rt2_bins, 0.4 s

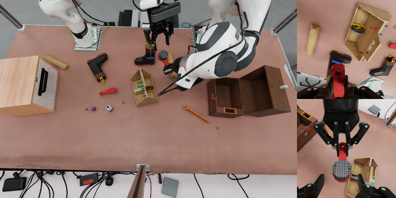R 384 89 414, 44 23 -87, 50 -87 3, 68. L 453 130 348, -49 -32 -81, 52 -86 2, 23. Camera 836 32 936, -32 -1 -95, -2 100 0

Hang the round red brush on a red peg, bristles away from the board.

0 124 90 131 126 133 129 58 129 127 163 116 117 117 254
